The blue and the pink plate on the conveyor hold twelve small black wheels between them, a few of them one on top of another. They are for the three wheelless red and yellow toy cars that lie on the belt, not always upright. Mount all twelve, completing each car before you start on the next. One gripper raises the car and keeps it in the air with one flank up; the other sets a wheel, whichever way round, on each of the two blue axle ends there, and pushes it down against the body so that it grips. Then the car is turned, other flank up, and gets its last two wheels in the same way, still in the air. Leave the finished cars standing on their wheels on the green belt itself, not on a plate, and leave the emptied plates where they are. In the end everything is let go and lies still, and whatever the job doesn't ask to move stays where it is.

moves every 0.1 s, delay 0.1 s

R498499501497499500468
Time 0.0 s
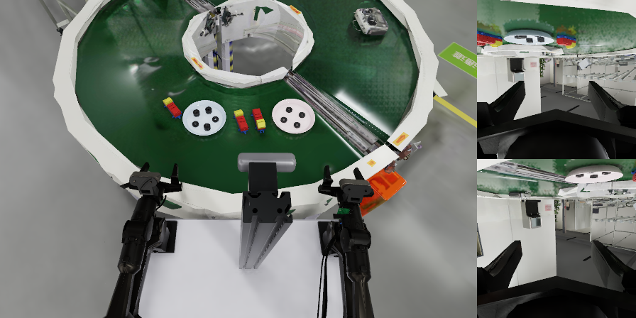C562 R586695348507516598400497508080 L440699353505523597400499505086

R496498502494498501468
R493494505489497501482
R490486507487495502500
R487472513485494502500
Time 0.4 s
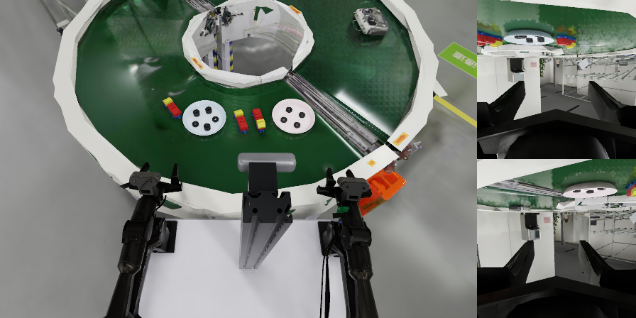C562 R584700348504530595400497506055 L440699353505523597400499505086

R485466518484493501500
R482465525482493501500
R480466529481493501500
R479468534482493501500
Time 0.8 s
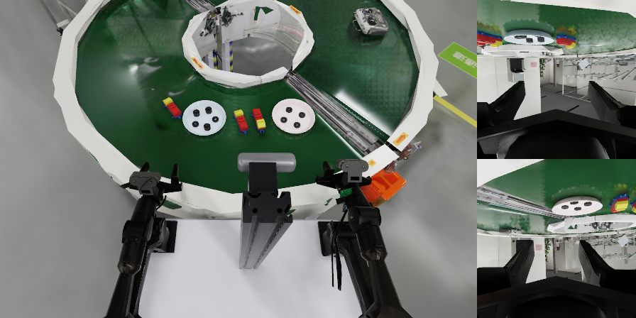C562 R578694355495555583400494498055 L440699353505523597400499505086

R479470538483494500500
R483475532488495499500
R480477533490495499500
R479479535490496499500
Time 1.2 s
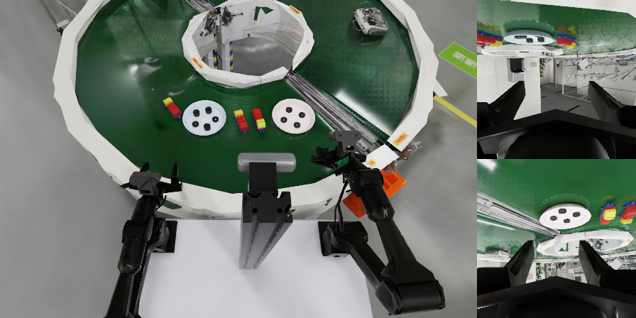C562 R573690364491568573400494493055 L440699353505523597400499505086

R477479539489496498500
R484480530493497499500
R483481529494497499500
R480483531494496499500
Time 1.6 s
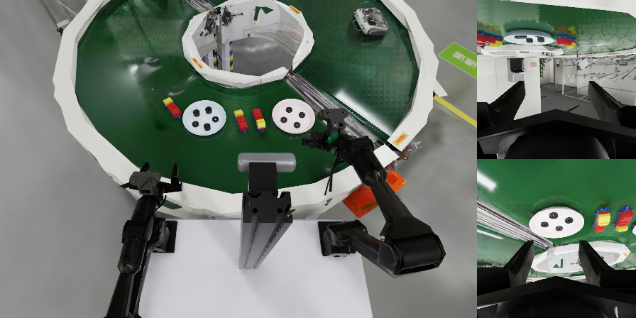C562 R568690374490578562401494491055 L440699353505523597400499505086

R475483535493496499500
R481482526496497499500
R479483525496497499500
R477485527496497499500
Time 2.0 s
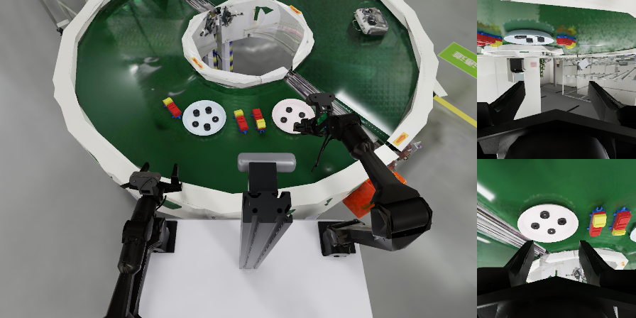C562 R561691385488584553401494487055 L440699353505523597400499505086

R474485532495497498500
R482483523498498498500
R481484521498498498500
R479484523498498498500
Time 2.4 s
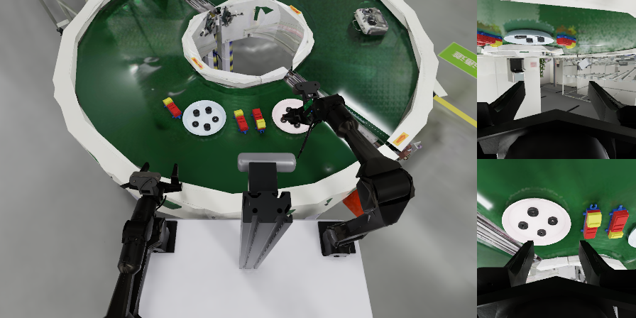C562 R554694394488588546401495485055 L440699353505523597400499505086

R474485527498497498500
R481482519
R479472516503498500500
R475462517506497501500
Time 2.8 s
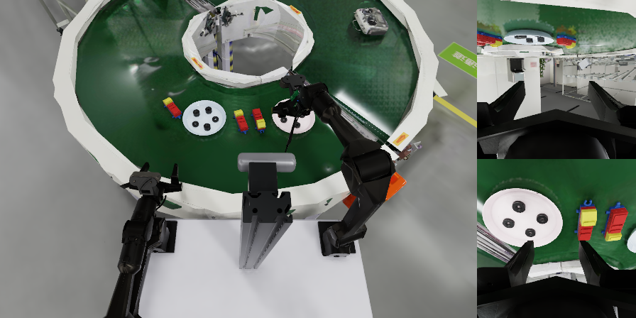C562 R545698404488591540402496482055 L440699353505523597400499505086

R470455520508497502500
R480458512507498502500
R481468511504498501500
R478477513501498499500
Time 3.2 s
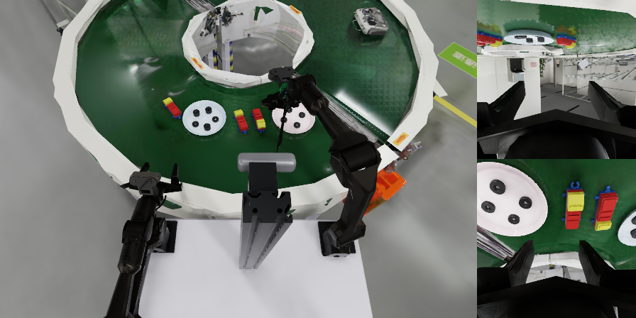C562 R536698411487590541402495479055 L440699353505523597400499505086

R480478512
R482485509500499498500
R485488507499499498500
R487488507499499498500
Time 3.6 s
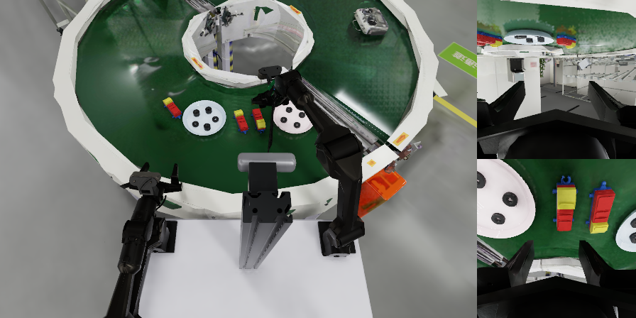C562 R529706416489593535403497477055 L440699353505523597400499505086

R490485505500499498500
R494479502501500499500
R497474501
R499470500503500500500
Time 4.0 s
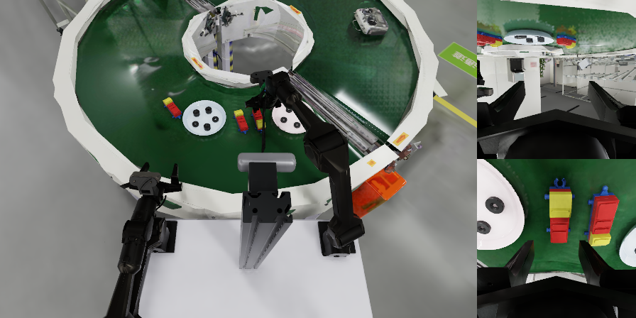C562 R526714418490595530403498477055 L440699353505523597400499505086

R500467499504500500500
R500464499504500500500
R500463499504500500500
R500463499504500500500
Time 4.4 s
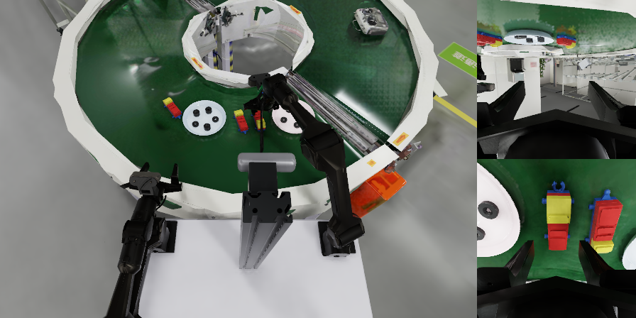C562 R525718418491595528403498477055 L440699353505523597400499505086

R500463499504500500500
R501461498504500501500
R502458498505500501500
R502456498505500501500
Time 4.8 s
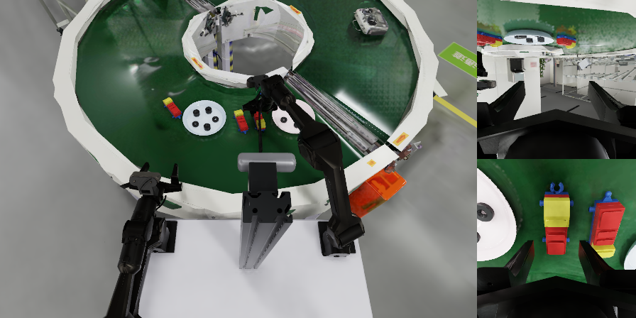C562 R525720419492596527403499476055 L440699353505523597400499505086

R502455498505500501500
R502455498505500501500
R502454497505500501500
R502454497505500501500
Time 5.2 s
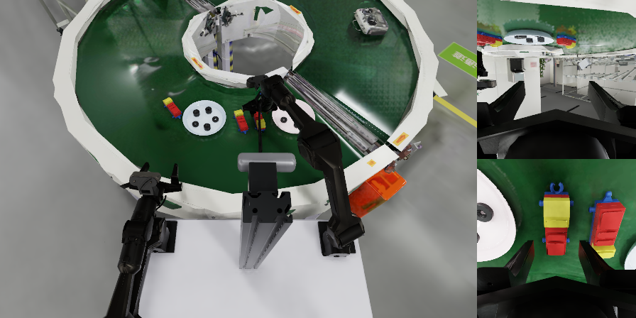C562 R525720419492596527403499476055 L440699353505523597400499505086

R502458498505500501500
R502465499505500501500
R501478499503500501500
R501491499
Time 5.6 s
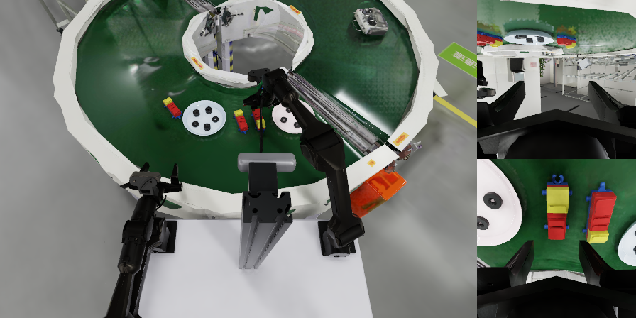C562 R525709419491595531403499476055 L440699353505523597400499505086

hold
hold
hold
R499512499499501499500
R499523498497501499500
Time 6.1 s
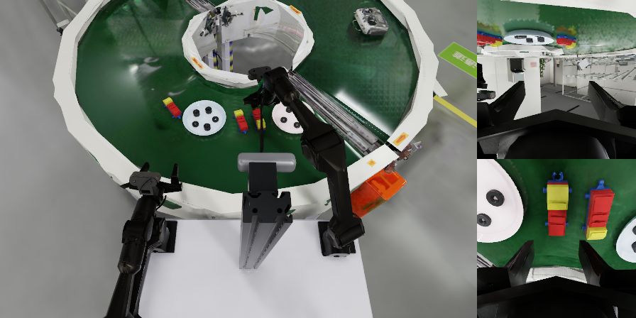C562 R525710418492595531403499477055 L440699353505523597400499505086

R499535498496501498500
R499540499495501497500
R499536499495501498500
R500532500496500498500
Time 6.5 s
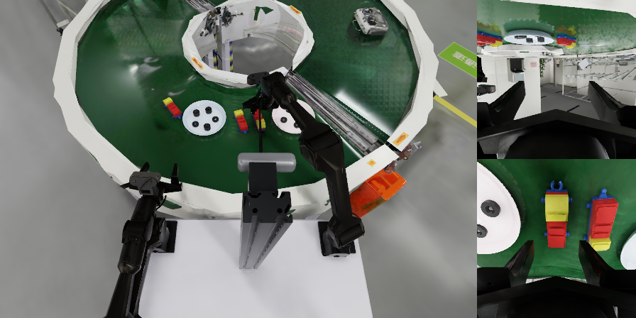C562 R525718417494596527403500478055 L440699353505523597400499505086

R500528501
R499526502498500499500
R499523501
R500521501
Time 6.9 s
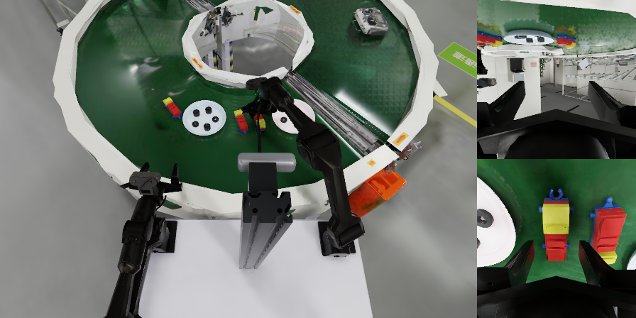C562 R525724418494597526403500478055 L440699353505523597400499505086

R500518501
R500518502
R500518502
R500518502
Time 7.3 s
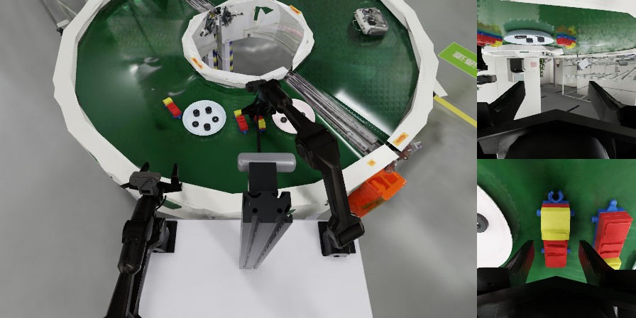C562 R524727418494597526403500478055 L440699353505523597400499505086

R500517501
R500513501
R500510500
R501509500
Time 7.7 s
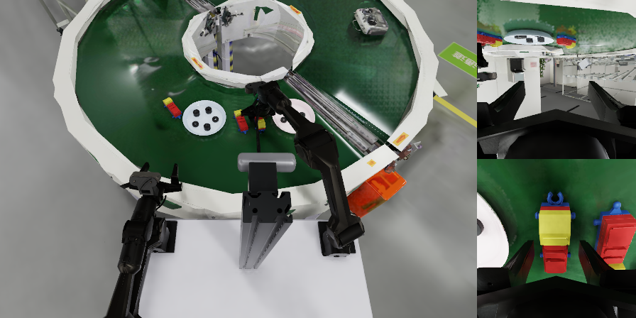C562 R524729419494597525403500478055 L440699353505523597400499505086

R501508500
R501508500
R500508499
R500506499
R501504499
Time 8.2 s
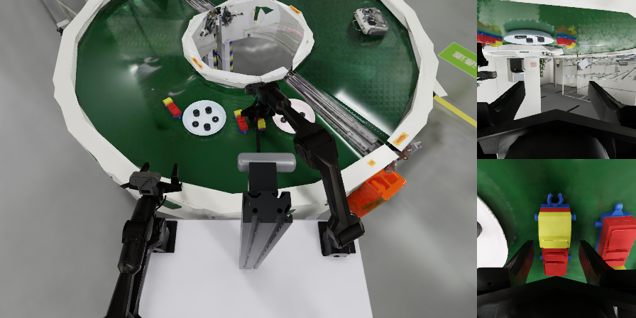C562 R524730419495597525403500478055 L440699353505523597400499505086

R501502499
R501501500
hold
hold
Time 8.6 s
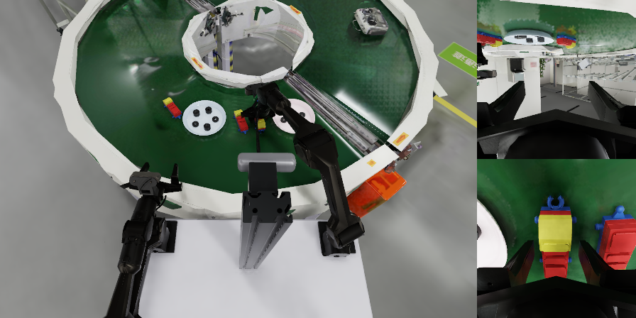C562 R524731419495597525403501478055 L440699353505523597400499505086

hold
R500500500500500500461 L500498501497500500460
R500500500500500500461 L501497502494501500460
R500500500500500500475 L502493505488501501469
R500500500500500500485 L503489508485502501489
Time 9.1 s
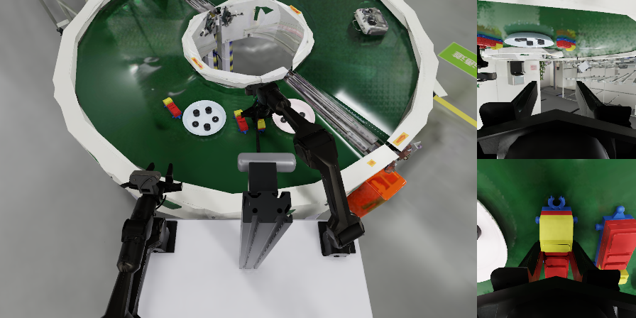C562 R524731419495597525403501478031 L440699353505532595400498506043

R500487500500500500485 L505485514481502501500
R499474499501500500485 L507484519478503501500
R499466495504502502490 L509483527476503501500
R498463492506505504490 L510483533476503501500
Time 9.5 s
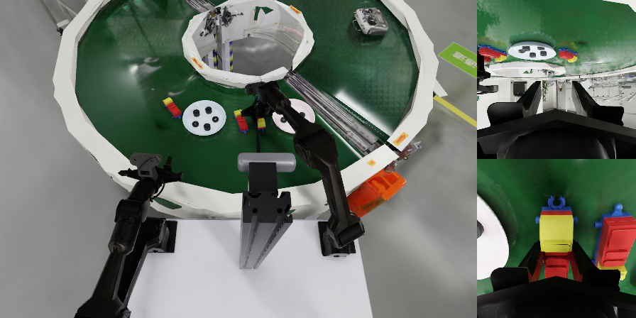C562 R525728418495597525402501478031 L441694359506551586400497509041

R498470494506505504490 L508489523483502501500
R497479496508505506490 L509492524485503500500
R498486497510506508490 L511495528484503500500
R498488498511508509490 L512493533484503501500
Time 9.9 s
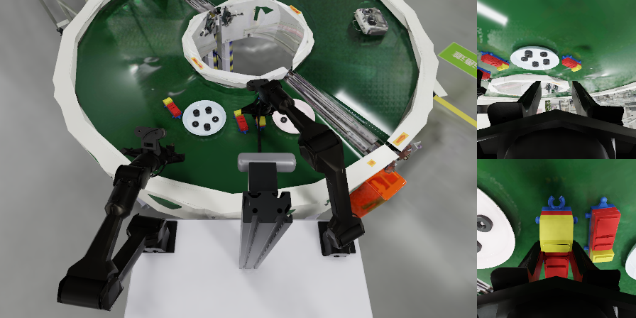C562 R524722415493595531401498484031 L444690368507566574401496513041

R497486500512508510490 L513493535485502501500
R496485501512507510490 L514496535486502500500
R496486501512507511490 L513497535486502500500
R495488502510505509490 L510497523490502500500
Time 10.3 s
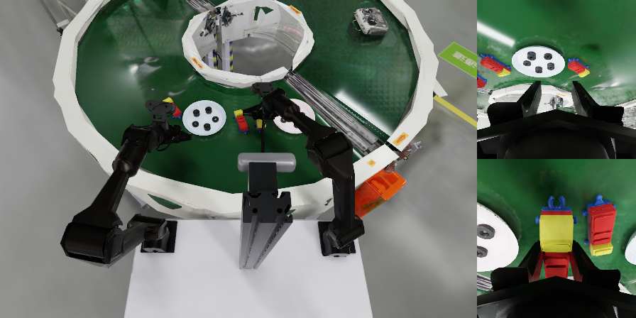C562 R525720413488590542401490493031 L448690383507578562401497515041

R495488502510504510490 L511498522491502500500
R495487501510504511490 L514499524491502500500
R494486500511504512490 L516499530490503500500
R494487502510503510490 L513497520492502500500
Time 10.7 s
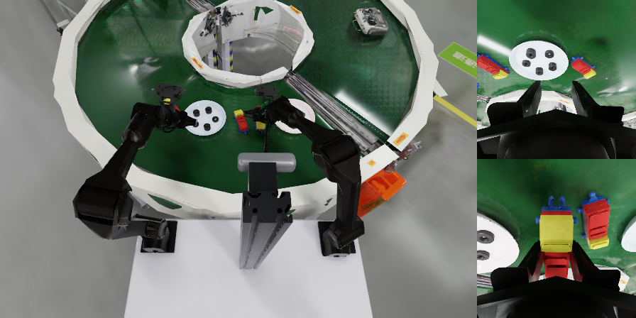C562 R524719411482585550402481498031 L453692396507584553402496518041

R494487503510503511490 L513498518493502499500
R494487502510503512490 L515499520493502499500
R493487501510504514490 L517499526492502499500
R493487503509503512490 L514495516494502499500
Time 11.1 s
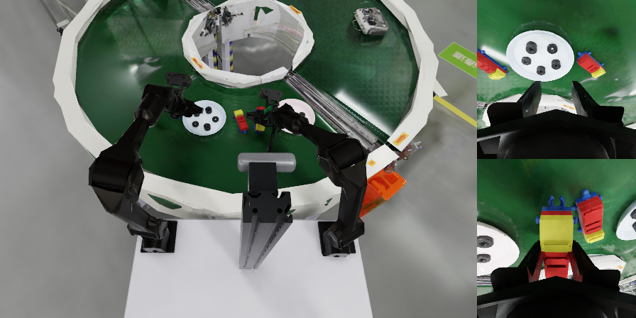C562 R524718410478580556404473500031 L457696406507588548402496520041

R493487503509502512490 L515491515496503499500
R492486502510502514490 L518486517498503499500
R492486501510502516490 L521483523499504498500
R493486503508502513490 L517482513499503498500
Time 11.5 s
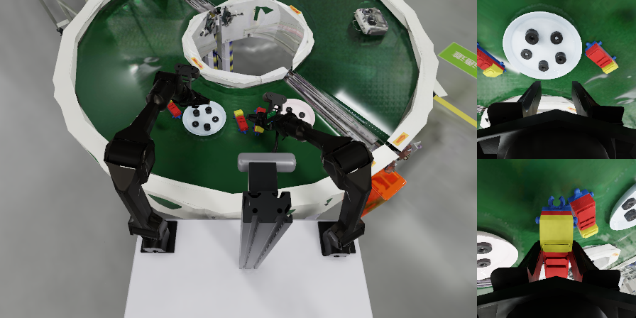C562 R523717408471573562407462502031 L462699417507589544403497523041

R493485504508502513490 L516486512498503498500
R494484504508503516490 L518489514497503499500
R494484503509503518490 L520490518497503499500
R495484503509503520490 L519498515495503499500
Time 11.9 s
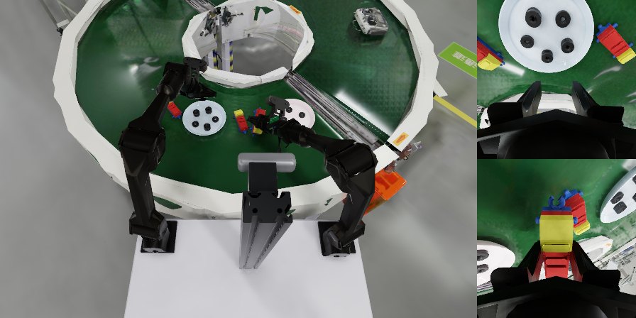C562 R522716406465567566412452502031 L467703427508591541403497525041

R495483503509503521490 L516503510494503499500
R494483503508502520490 L513501504494502499500
R494482503508502520490 L510498498495502499500
R495481503507501519490 L508492494496501499500
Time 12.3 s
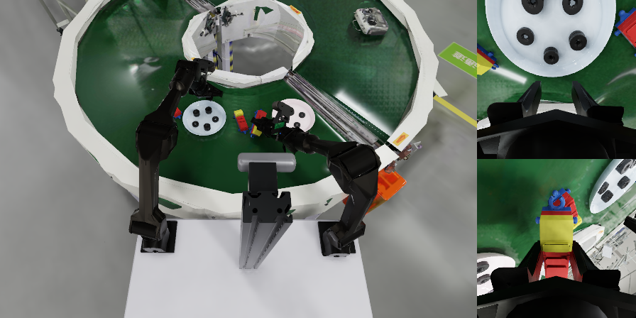C562 R522715404457557570422438503031 L471716434507594534404498527041

R495482504507501517490 L507487492497501499500
R495482504507501515490 L506482491
R495481503507501519490 L505474489
R495481501506501524490 L504467489
